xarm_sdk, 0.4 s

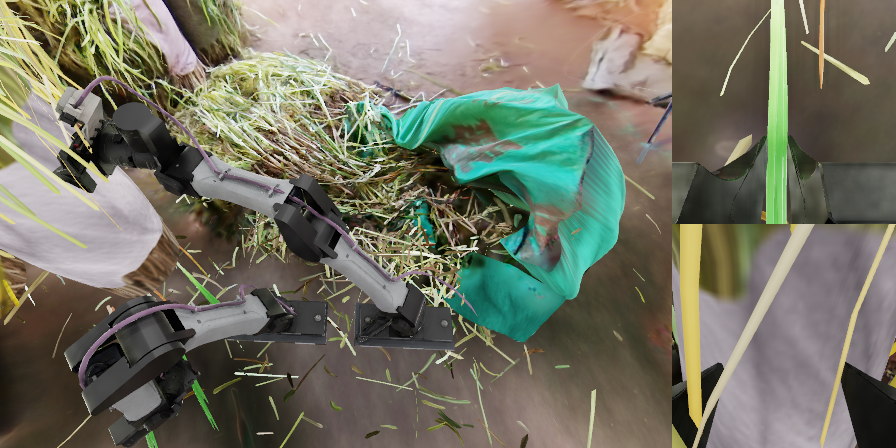R 209 529 443, 2 99 12, 100 -2 -1, 87. L -104 392 19, 57 37 -74, 62 -78 9, 14. Camera -193 10 959, 48 2 -88, 4 -100 0
right.set_servo_cartesian([209.4, 528.8, 443.4, -7.1, -83.2, -83.9])
right.set_gripper_position(850)
left.set_servo_cartesian([-104.0, 391.6, 19.4, 172.7, -41.9, 43.6])
left.set_gripper_position(141)

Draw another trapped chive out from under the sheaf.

right.set_servo_cartesian([181.1, 537.3, 447.4, -3.5, -82.4, -83.9])
left.set_servo_cartesian([-157.0, 387.3, 22.4, 178.7, -42.1, 38.2])
left.set_gripper_position(123)
